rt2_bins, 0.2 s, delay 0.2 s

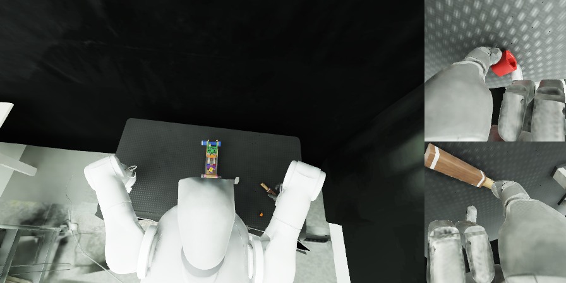R 328 -362 80, 11 23 -97, -72 68 8, 38, tips -45 -73 198, -41 -118 197, -21 -77 97, -3 -80 91, 17 -87 79. L 288 556 12, 0 0 -100, -43 90 0, 21, tips -43 86 193, -41 115 194, -20 80 100, 0 82 92, 19 85 84. Camera 52 -12 1242, 43 2 -90, 10 -99 2

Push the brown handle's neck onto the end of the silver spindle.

0 122 128 126 131 134 127 157 128 128 128 128 128 128 128 128 128 128 128 128 128 128 128 128 128 128 128 128 128 255 128 128 128 128 128 128 128 128 128 128 128 128 128 128 128
